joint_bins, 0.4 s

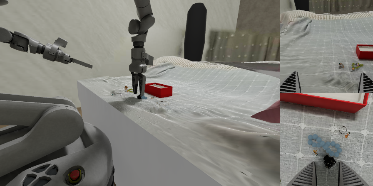R joints 44 -11 -122 -60 172 -46 -53, 526 -34 39, 0 1 -100, 10 -100 -1, 47. L joints 127 -3 -9 -162 -4 17 -5, 337 273 180, 92 2 -38, 1 -100 -4, 119. Camera 119 -655 221, 54 81 -24, 83 -56 0

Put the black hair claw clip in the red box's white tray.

125 129 128 131 126 128 130 102 128 128 128 128 128 128 128 253
